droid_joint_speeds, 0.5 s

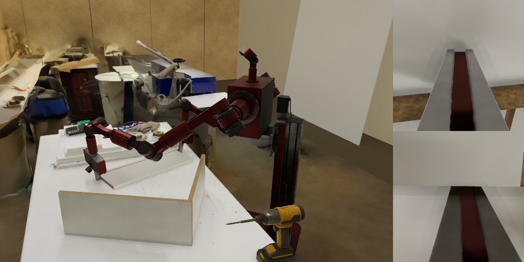R joints 143 -121 -105 -64 0 114 -30, 445 68 14, 8 16 -98, 90 -44 0, 0. L joints -143 -66 117 -54 -46 94 -70, 682 556 15, 7 -18 -98, 89 -44 14, 0. Torso joints 564. Base. Head 28 45. Camera -439 1829 865, 38 -86 -34, -92 -40 0

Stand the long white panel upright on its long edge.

[0.05, -0.02, 0.01, 0.01, -0.01, 0.07, 0.01, 1.00, -0.02, 0.01, 0.00, -0.05, 0.02, 0.06, -0.06, 1.00, 0.000, 0.000, 0.000, 0.000, 0.00, 0.00]
